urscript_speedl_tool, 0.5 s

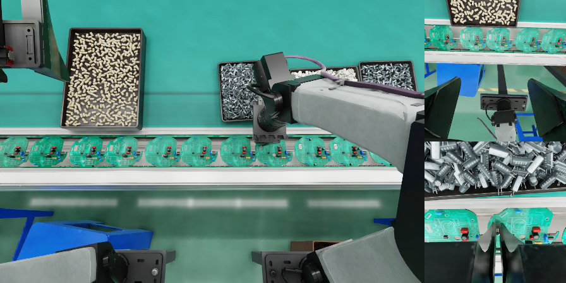R 126 540 247, -1 96 28, 100 2 -1, 4. L -259 243 220, -1 89 46, 100 1 1, 87. Camera 555, -1 91 41, 100 1 0

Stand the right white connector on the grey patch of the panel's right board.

speedl(in_tool([-0.001, -0.002, 0.002, -0.01, 0.00, 0.00]), a=5) # right
rq_move(200) # right
speedl(in_tool([0.000, 0.000, 0.000, 0.00, 0.00, 0.00]), a=5) # left
rq_move(0) # left
